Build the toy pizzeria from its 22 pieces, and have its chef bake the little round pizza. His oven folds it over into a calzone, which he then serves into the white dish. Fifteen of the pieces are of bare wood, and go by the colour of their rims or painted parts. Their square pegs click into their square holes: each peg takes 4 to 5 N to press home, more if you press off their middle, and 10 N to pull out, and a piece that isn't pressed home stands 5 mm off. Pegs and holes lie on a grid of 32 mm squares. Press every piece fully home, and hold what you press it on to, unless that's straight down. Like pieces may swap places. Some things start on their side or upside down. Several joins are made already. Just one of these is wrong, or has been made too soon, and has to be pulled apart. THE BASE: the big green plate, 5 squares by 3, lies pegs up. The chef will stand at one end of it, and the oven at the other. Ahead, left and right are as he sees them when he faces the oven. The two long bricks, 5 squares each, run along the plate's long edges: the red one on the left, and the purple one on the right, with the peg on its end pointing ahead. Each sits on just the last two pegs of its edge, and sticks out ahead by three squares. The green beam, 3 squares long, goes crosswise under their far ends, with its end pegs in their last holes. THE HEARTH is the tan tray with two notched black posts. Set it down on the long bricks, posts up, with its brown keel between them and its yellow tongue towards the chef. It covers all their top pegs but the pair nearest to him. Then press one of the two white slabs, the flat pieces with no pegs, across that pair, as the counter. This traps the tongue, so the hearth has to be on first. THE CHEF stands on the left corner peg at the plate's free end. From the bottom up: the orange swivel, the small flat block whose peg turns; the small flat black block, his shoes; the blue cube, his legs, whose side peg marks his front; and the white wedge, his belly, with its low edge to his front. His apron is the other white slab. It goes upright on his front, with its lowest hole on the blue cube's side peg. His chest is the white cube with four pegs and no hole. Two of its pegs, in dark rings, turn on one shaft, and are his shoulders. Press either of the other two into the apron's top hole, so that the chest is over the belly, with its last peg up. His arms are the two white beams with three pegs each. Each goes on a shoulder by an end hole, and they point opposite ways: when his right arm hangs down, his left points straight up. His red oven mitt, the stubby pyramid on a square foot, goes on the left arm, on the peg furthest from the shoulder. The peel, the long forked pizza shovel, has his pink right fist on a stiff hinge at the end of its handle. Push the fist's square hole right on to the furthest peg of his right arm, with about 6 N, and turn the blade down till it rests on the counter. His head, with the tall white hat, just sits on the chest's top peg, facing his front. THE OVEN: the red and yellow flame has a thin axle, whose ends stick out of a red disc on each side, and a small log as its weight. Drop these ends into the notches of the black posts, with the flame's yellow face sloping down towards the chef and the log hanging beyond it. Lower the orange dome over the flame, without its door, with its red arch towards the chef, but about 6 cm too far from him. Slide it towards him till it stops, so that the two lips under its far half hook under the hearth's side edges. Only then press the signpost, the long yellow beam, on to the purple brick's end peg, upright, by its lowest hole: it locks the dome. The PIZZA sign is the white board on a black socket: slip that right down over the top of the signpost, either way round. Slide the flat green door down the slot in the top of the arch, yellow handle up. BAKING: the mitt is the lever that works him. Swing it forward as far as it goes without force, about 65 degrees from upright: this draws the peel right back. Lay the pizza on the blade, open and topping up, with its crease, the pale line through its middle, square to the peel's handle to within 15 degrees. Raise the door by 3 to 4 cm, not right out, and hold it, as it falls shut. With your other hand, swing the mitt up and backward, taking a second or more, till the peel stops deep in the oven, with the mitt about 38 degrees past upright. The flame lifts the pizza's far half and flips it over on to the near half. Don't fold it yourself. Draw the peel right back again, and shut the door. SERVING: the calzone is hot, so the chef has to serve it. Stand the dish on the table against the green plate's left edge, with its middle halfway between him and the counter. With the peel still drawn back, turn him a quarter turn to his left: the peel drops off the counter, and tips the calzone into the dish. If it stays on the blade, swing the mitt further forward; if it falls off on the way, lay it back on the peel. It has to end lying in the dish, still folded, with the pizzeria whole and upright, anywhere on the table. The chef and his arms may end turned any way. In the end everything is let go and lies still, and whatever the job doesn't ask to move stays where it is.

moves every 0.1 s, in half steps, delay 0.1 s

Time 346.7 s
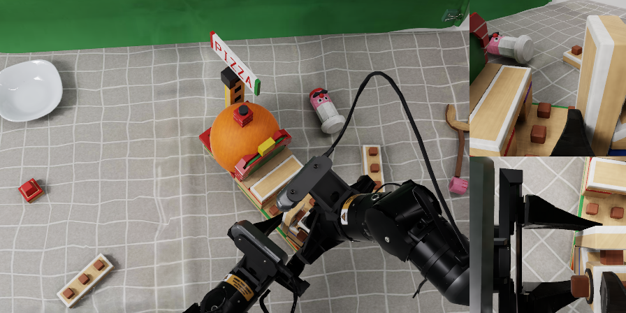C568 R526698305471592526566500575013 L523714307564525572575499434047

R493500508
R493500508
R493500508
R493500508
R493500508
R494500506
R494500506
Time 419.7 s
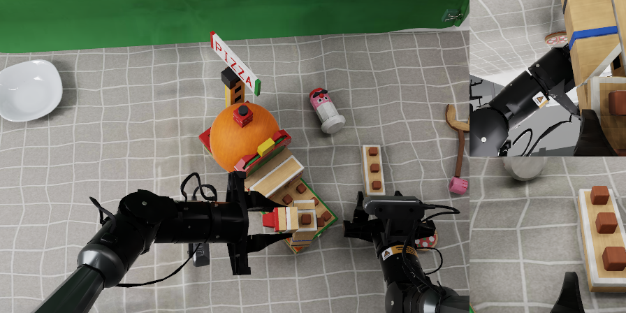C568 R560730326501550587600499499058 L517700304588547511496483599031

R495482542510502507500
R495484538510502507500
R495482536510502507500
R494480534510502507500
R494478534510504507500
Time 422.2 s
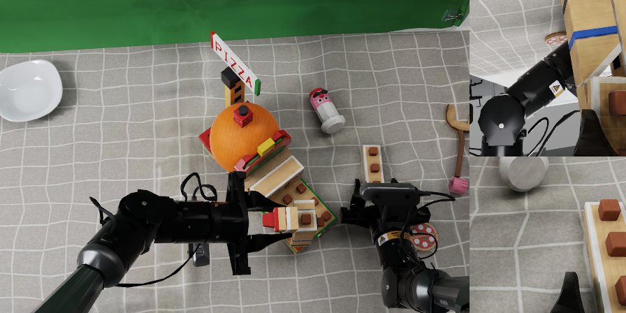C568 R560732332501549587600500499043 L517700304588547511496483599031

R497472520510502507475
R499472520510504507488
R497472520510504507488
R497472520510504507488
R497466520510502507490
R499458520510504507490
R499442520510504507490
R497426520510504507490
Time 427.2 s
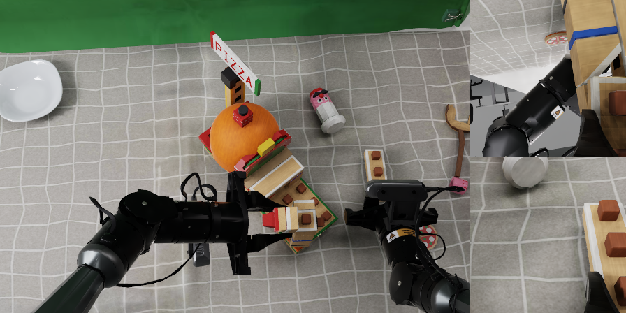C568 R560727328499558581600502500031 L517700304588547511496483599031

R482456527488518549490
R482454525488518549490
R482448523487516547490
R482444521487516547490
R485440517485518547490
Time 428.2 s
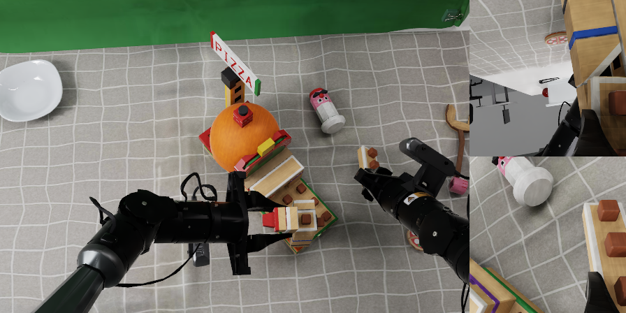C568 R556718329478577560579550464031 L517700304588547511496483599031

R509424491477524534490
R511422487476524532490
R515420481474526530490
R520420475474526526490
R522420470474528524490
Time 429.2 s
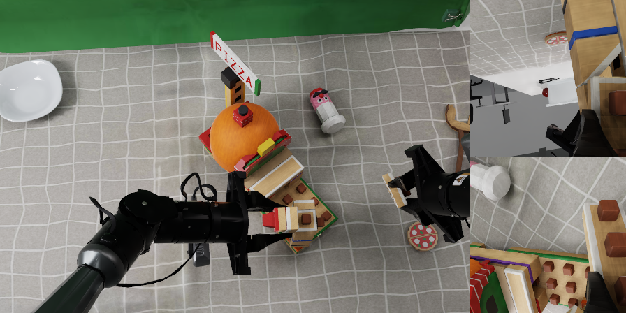C568 R561703317467589531542543420031 L517700304588547511496483599031

R456476475476530526490
R439484480476530530490
R425492478476528532490
R427502479474526530490
R445500484480520523490
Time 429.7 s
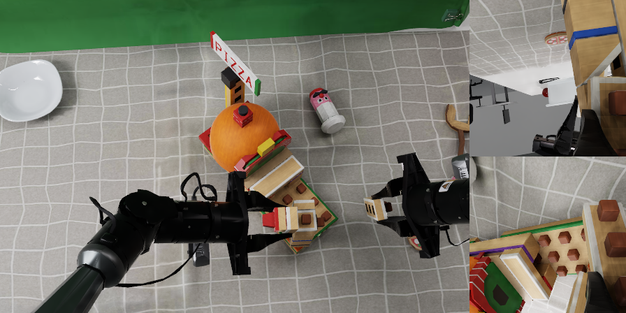C568 R550704310457588519517528406031 L517700304588547511496483599031

R455496489485518517490
R460492493487518515490
R462490495489516513490
R468488498491514511490
R472484502497510510490
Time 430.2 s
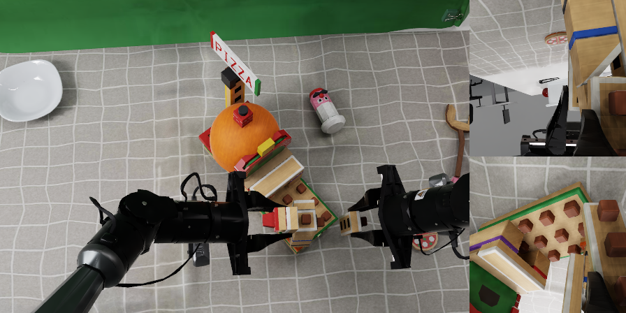C568 R544707307453587513508518402031 L517700304588547511496483599031

R474482504499508508490
R475480506502506506490
R475480508504506506490
R475480508504504506490
R477478510504504504490
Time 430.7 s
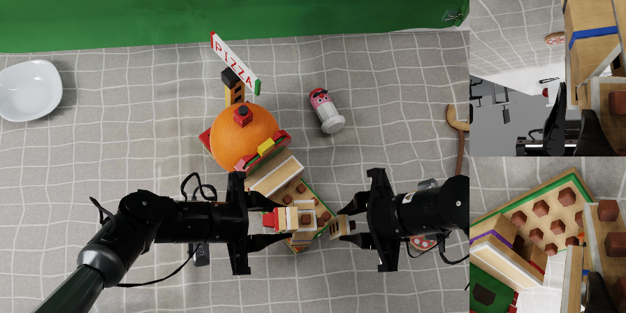C568 R539708306452587512506516401031 L517700304588547511496483599031

R481478509504504504490
R487476511504504504490
R493476514506504504490
R495476514506504504490
R495474514506504504490
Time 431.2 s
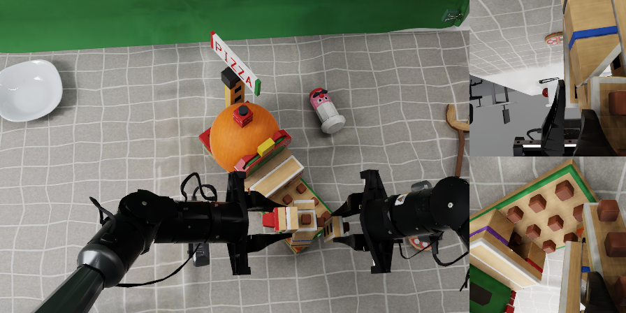C568 R538708305452587511505515401031 L517700304588547511496483599031

R495474514506504504490
R495474514506504504490
R495474514506504504490
R495474514506504504490
R495474514506504504490
R495478510504502504490
R496484506
R498488502
R498490500
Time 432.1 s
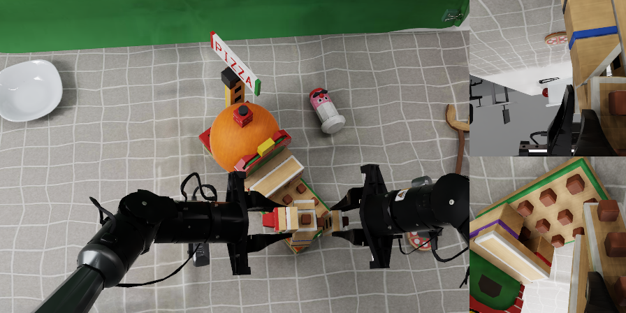C568 R537706307451586513504517402031 L517700304588547511496483599031

R498492500
R498492500
R498492500
R498492500
R498492500
R498492500
R498492500
R498494500
R500496498
R500496498
R500496498
R500496498
R500496498
R500496498
hold
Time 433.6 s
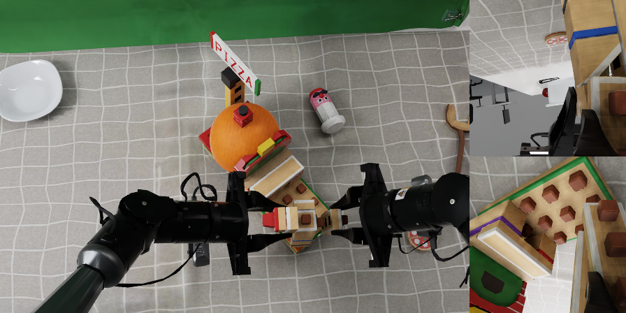C568 R537706307450586513504518402031 L517700304588547511496483599031

hold
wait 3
R498500498500502500490
R496500498500504500490
R494502496
R494504494498506500490
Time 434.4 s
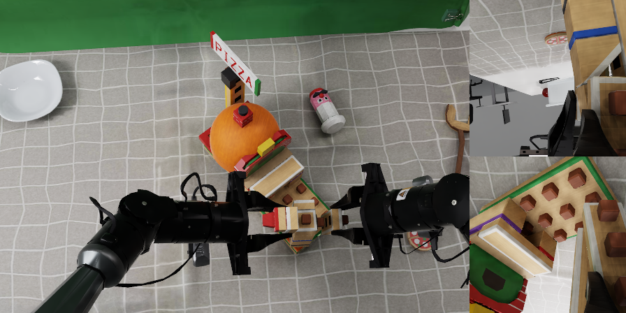C568 R537705307450585514502517402031 L517700304588547511496483599031

R496506494
R498508496
R500508498
R500508498
R500508498
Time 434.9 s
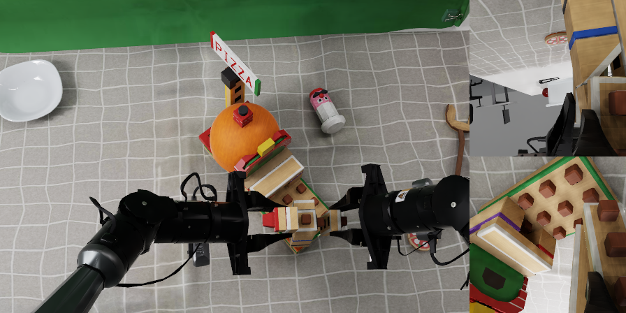C568 R536704306450585514500516401031 L517700304588547511496483599031

R500508498
R500508498
R500506498
R500504498
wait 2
R498502500
R496502502
R494502502
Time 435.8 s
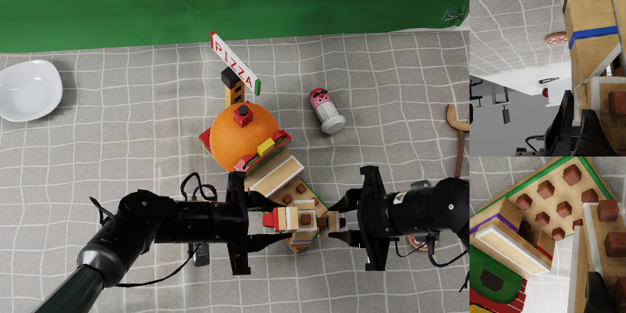C568 R535705306450585514500516401031 L517700304588547511496483599031

R492502501
R492500499
R490498499500498500490 L502498498
R494500500
R494498500
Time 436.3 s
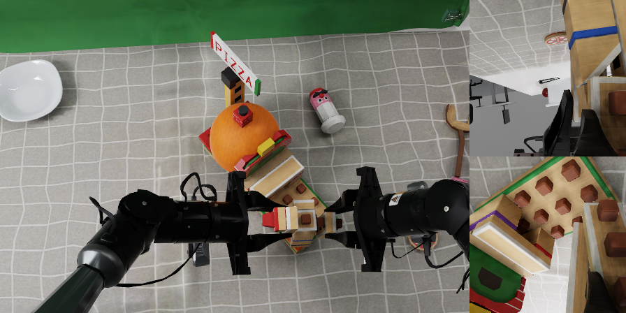C568 R534705306450585514500516401031 L517700304588547511496483598031

R498500502 L500500500
R502500502 L498500502
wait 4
R496500500
R494500502500502500490
R492500501
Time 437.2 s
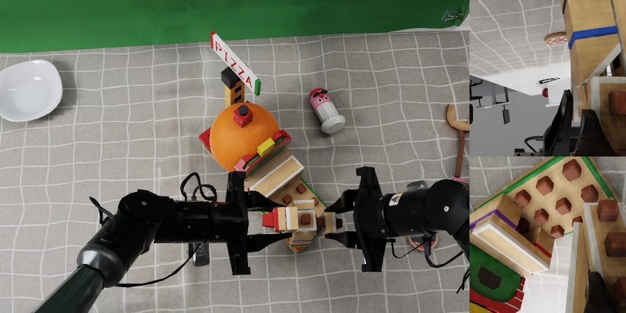C568 R535705306450586514501517401031 L517700304588547511496483598031

R492498499
R484498497 L504498496
R478498496 L506496494
R478496494 L508496495500502498490
R478496492500498502490 L511494491
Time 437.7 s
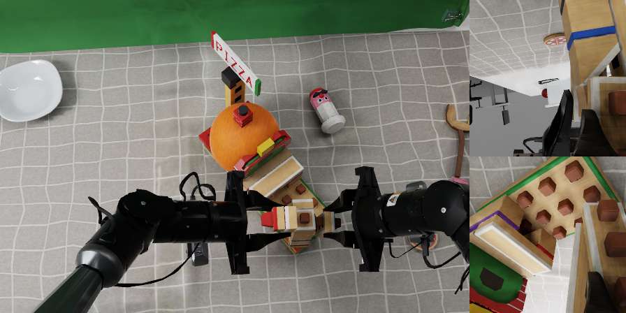C568 R534705306451586515499517401031 L517700305587547512496483598031

R477494492 L515494489498504496490
R475494490500496506490 L517492487498506496490
R473494490500496506490 L519490485498506496490
R473494490500496506490 L521490484498506496490
R473494490498496506490 L521490484498506496490
R473494490500496506490 L521490486498506496490
R473494490500496506490 L521490486498506496490
R473494490498496506490 L521490484498506496490
R478496492 L515494489
R484498495500498504490 L508496495500502498490
R484498495 L511496493
R488498495 L506498496
R494500496500500502490 L504500498498500500490
R496500498 L502500500
R498500496
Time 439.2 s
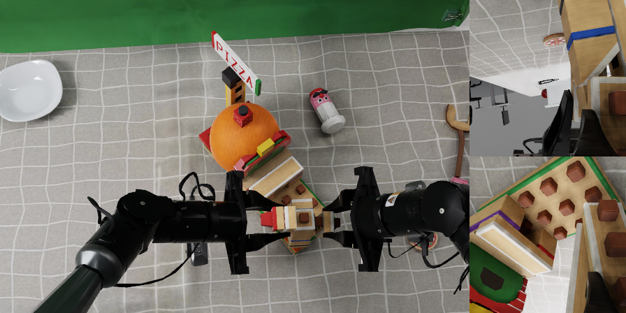C568 R534705306451586515499517402031 L517700305587547512496483598031

R502500496
R498500496
R492500495
R492500495
R494500498
R494500498
R494500498
R494500498
R494500498
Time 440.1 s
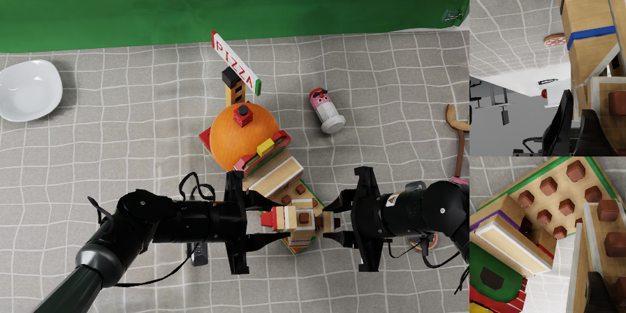C568 R534705306451586516499518402031 L517700305587547512496483598031

R494498498
R494500498
R494500498
R494500496
R494500496
R496500498
R496500496
R494498498498496500490
R492498499498492502490
R484498497498492502490 L506498496
R478496496498492504490 L509496493500502498490
R474494496498494504490 L511494491
R472494494498494504490 L515494489500504496490
R471494492498494506490 L517492485500506496490
R469492490498494506490 L519490483500506496490
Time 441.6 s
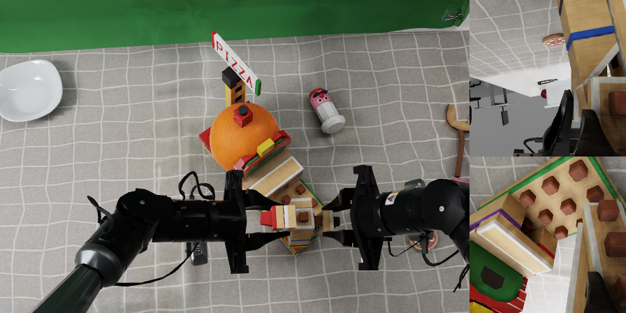C568 R534705306451586515500518402031 L517700305587547512496483598031

R467492490498492506490 L521490482498506496490
R465492489497492508490 L524488480498508494490
R465492489497492508490 L524488480498508494490
R465492489497492508490 L524488480500508494490
R465492487496494502490 L524488480500508494490
R465492489496494498490 L524488480500508494490
R465492489496494504490 L524488480498508494490
R467492488495492512490 L526488480498508496490
R467492488497490518490 L526488480498508494490
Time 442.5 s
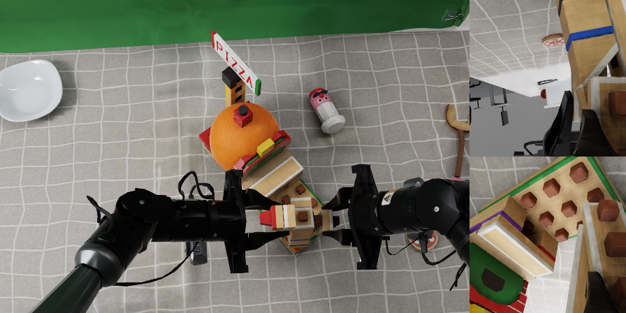C568 R534705307453587515501518402031 L516700305587547512496483598031

R465492487496490522490 L526488478498508494490
R465492485497492514490 L524488478500508496490
R467492486498494504490 L524488478498508496490
R473494490 L517492483498506496490
R478496492498496502490 L511496489500504498490
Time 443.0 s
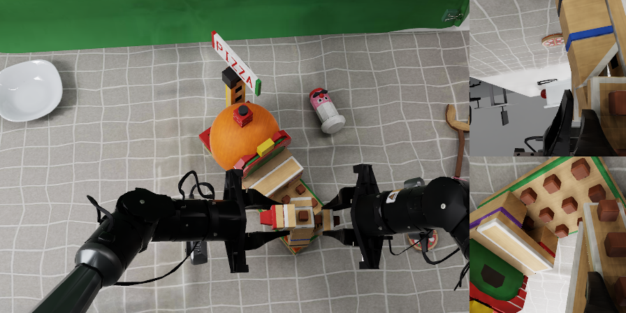C568 R534705307451586515501517402031 L517700305587547512496483598031

R480496493 L511496489
R484498493498496502490 L509498491500502498490
R490498495 L504500494
R494498496498498502490 L502500496500500500490
R496498496 L504500496
R498500496 L504500496
R494498496 L504500496
R490498497 L502500496
R490498497 L502500496
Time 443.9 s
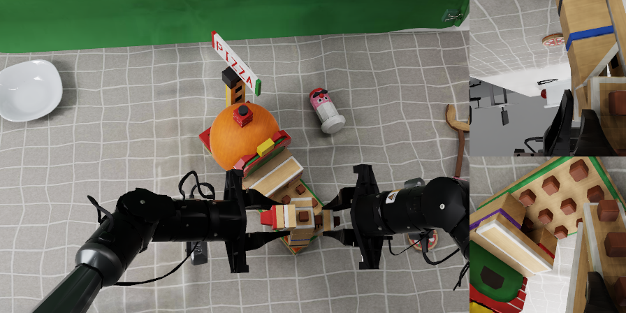C568 R534705307451586514501517401031 L517700305587547512496483598031

R490498497 L502500496
R490498497 L502500496
R490498495 L502500496
R490498497 L502500496
R492498497 L502500496
R492498497
R492498497
R492498497
R492498497
R492498497
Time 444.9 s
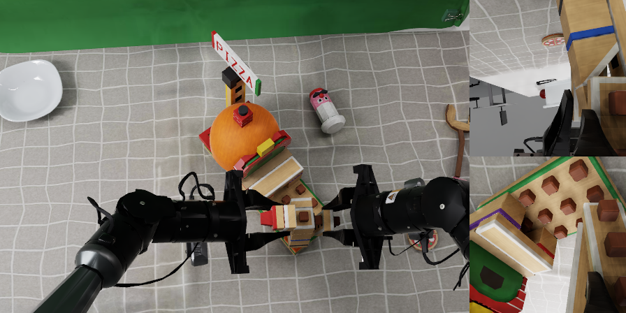C568 R534705307451586514501517401031 L517700305587547512495483598031

R492498497
R492498497
R496494500500496502490
R498490502
R498490502
R496490502
R494490504
R494492502 L500500502
R498492504 L496498504
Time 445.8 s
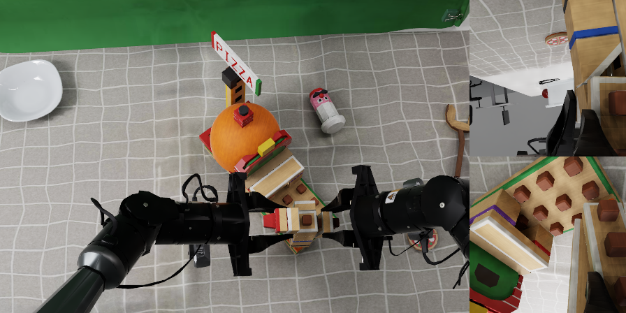C568 R533705306450586513502516401031 L518700304587547511496483598031

R498492504502498502490 L498498502500500498490
R498494504
R498496502
R500496504 L496500504
R502498504 L494500506
R502498504 L494500506
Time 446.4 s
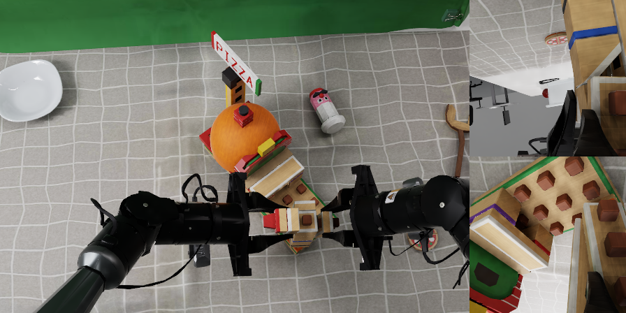C568 R533705306450586513503516401031 L518700304588547512496482598031

R502498504 L494500504
R502498504 L496500504
R502498504 L496500504
L496500504
L496500504
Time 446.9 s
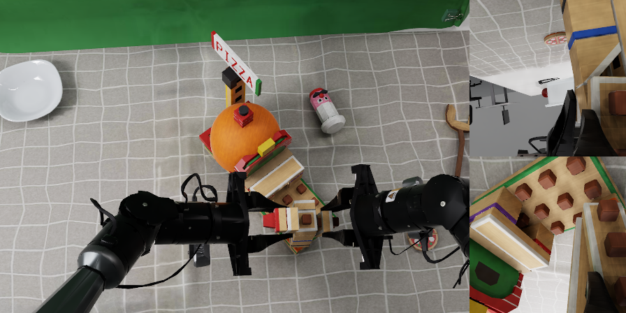C568 R533705306449585513503517401031 L518700304588547512496482598031

L496500504
L496500502
L496500502
L496500504
L496500502
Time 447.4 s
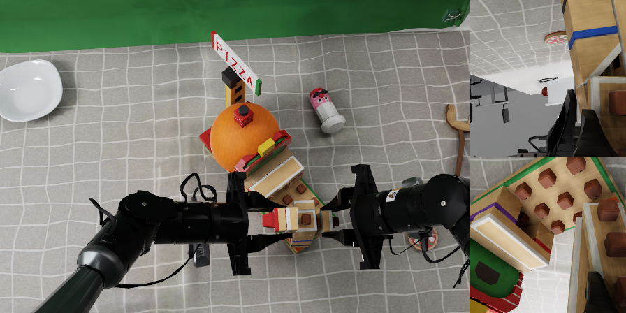C568 R533705306449585512503516401031 L517700304588546511496483599031

L496500504
L498500504
L498500504
L496500504
R494498500500504500490 L500498500
R488498497500508500490 L502496498
R488498495500506502490 L504496496500502500490
R488498495 L506494494
R486496493 L509494493
R484496493 L511492491500504498490
R482494493 L513492489
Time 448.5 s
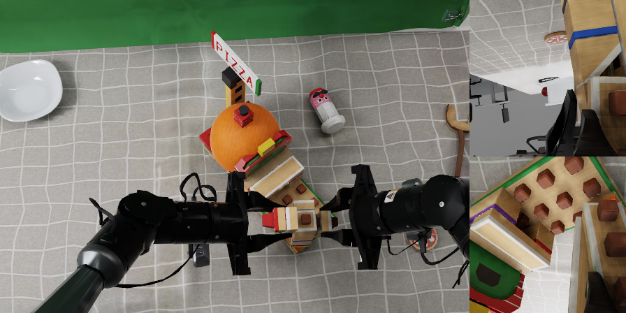C568 R533705306450585513501515401031 L517700304588546511496483599031

R483494491500500504490 L515490487500506498490
R483494491 L515490487500506498490
R485494491 L515490487
R485494491 L515490487500506498490
R485494491 L515490487500506498490
R488496493 L509494493500504500490
R494498496500500502490 L504496496502502500490
R496498496 L504496496
R500500498500502500490 L500498500502502502490
R506500498 L498500502500500502490
R508500499 L498500504
R510502499 L498500504
R514500499
R508500499
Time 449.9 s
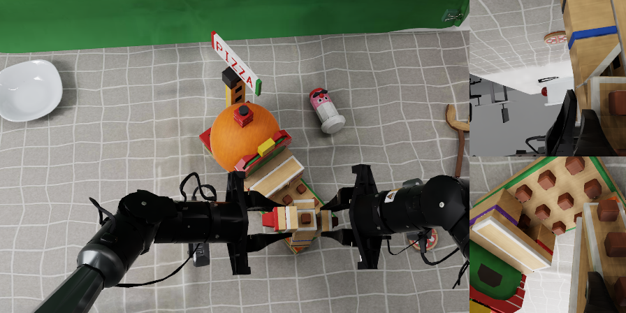C568 R533705306449585513500515401031 L517700305588546511496483599031

R502500496
R500500498
hold
hold
hold
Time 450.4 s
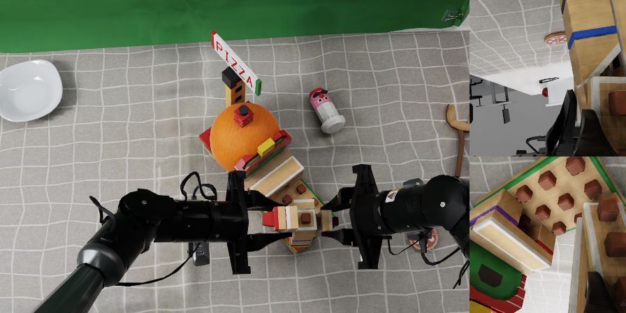C568 R533705306449585513500516401031 L517700305588547511497483599031

R502500496
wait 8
R494500498 L502498498
R488498497500502502490 L506496494500500498490
R486498495 L509494493
R484496495500498504490 L511494491500502498490
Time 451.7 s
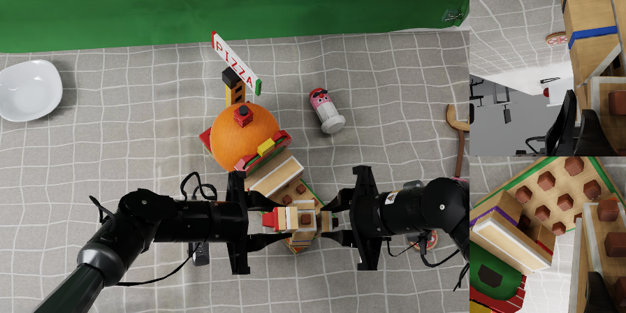C568 R533705306450585514499516401031 L517700304588547511497483599031

R482496495 L513492489500504498490
R480494493500496504490 L517490485
R478494492500496506490 L519490483500506496490
R478494492500496506490 L521488482500506496490
R478494492500496506490 L519488481500506496490
R478494492500496506490 L519490481500506496490
R478494492498498500490 L519490481500506496490
R478494492498498496490 L519488483500506496490
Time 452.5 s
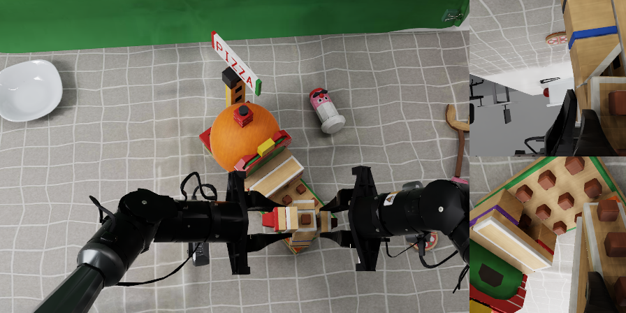C568 R532705306450585515499517401031 L517700304588547511497483599031

R480492493498498502490 L519488481500506496490
R480494495497496510490 L519488481498506496490
R480494495499494516490 L519488483498506496490
R480494495499494520490 L519488483500506496490
R480494495497496512490 L519488483500506496490
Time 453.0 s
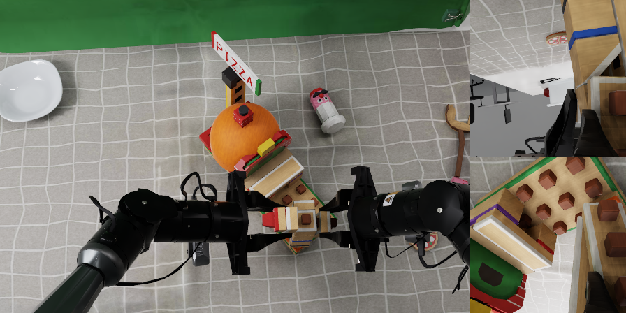C568 R532705306448584515499517401031 L517700304588547510497483599031

R480492495498498502490 L519490483500506496490
R488494497498500498490 L513492489500502498490
R494498500 L506496494
R494498500 L506496494
R498498500500500500490 L502498498500500500490
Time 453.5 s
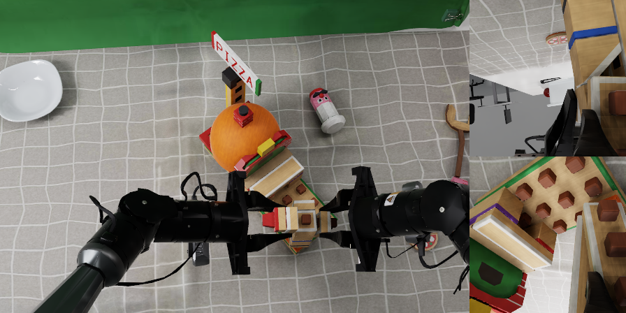C568 R532705306449585515499517401031 L517700304588547510497483599031

R504500502 L500500500
R508500503500500498490 L498500502500498500490
R510500503
R514500503
R508500501
R502500500
R500500502
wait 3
R490498499500498498490 L504498496
R478498496500496496490 L509496493500502498490
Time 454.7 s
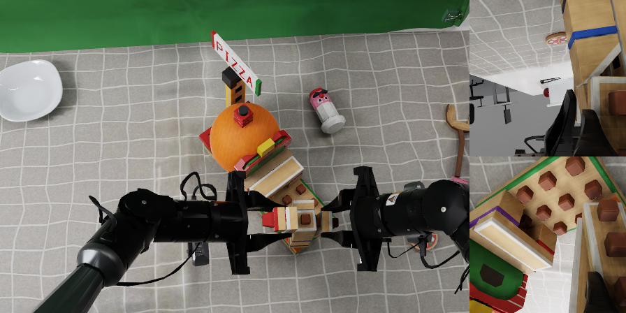C568 R533705306449585515499517401031 L517700304588547511497483599031

R476496494500496498490 L515494489
R474494494498494502490 L519490485500506496490
R473494492498494504490 L523488484498506494490
R471492490498494506490 L528488480498508494490
R469492490497494508490 L530486478498510494490
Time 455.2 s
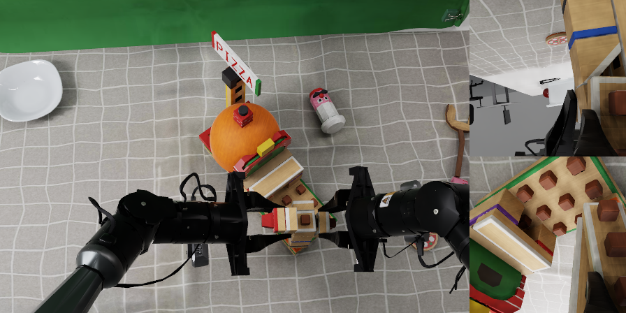C568 R532705306452586515500517402031 L517700304588547511497483599031

R469492490497494508490 L530484476498510494490
R469492490497494508490 L530484478498510494490
R469492490497496508490 L530486478498510494490
R469492490497498508490 L530486478498510494490
R469492492497500508490 L530486478498510494490
R469492490497494508490 L530484478498510494490
R471492488496488506490 L530484478498510494490
R471492488497490510490 L530484478498510494490
R471490490497496514490 L530486478498510494490
R471492492495500508490 L530484478498510494490
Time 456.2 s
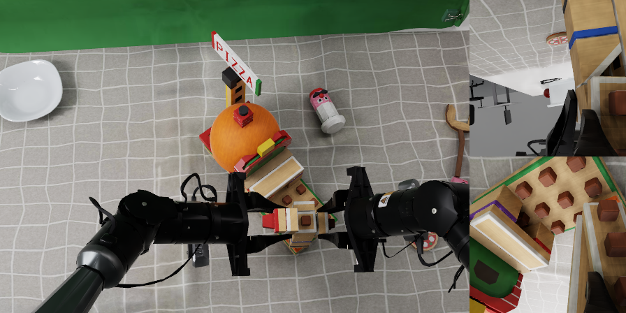C568 R532705306451586514503518402031 L517700304588547511497483598031

R471492492496502502490 L530486478498510494490
R471492492496500504490 L530486478498510494490
R471492492497498510490 L530484478499510492490
R478494494497498510490 L521488486498506494490
R486498497498498506490 L513492491498504496490
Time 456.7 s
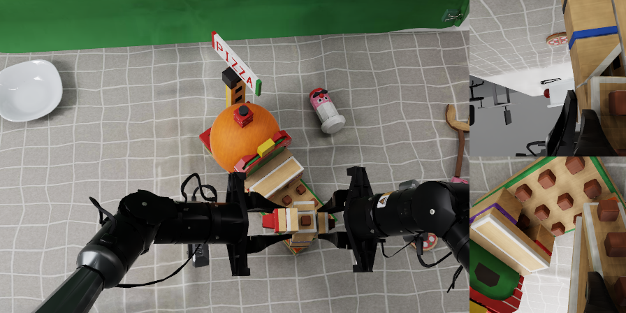C568 R532705306453587514502517402031 L517700304588547511497483598031

R490498499498500506490 L510496495498502498490
R494500502498502504490 L506498498
R500502502 L502498502500500498490
R504502504498504502490 L498500506500498500490
R504502504 L498500504
R506502502 L500502504
